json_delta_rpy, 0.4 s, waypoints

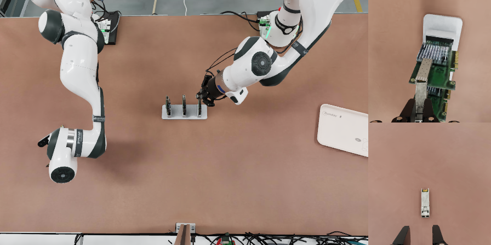R 599 -546 71, -55 -45 -70, -64 77 0, 28. L 446 74 198, -14 -44 -88, 98 7 -19, 13. Camera 862 25 1042, -33 -2 -94, 0 100 -2

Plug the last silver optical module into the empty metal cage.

{"right": {"position": {"x": -6.0, "y": -3.9, "z": -2.9}, "grip": 0.32}, "left": {"position": {"x": -1.7, "y": 2.0, "z": 1.3}, "rotation": {"roll": -0.9, "pitch": -0.9, "yaw": -0.4}, "grip": 0.00}}
